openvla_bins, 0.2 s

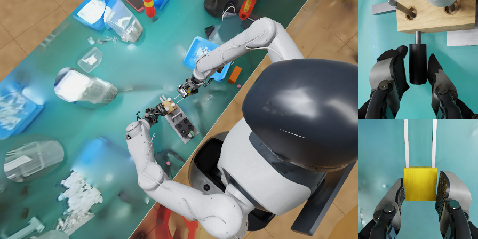R 52 -168 1196, -34 42 84, -59 -79 16, 39. L -139 -48 1186, 29 -48 83, 54 80 27, 22. Camera 1179, 1 -20 -98

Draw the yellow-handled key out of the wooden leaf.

128 128 128 128 129 128 57 128 128 128 128 128 128 16
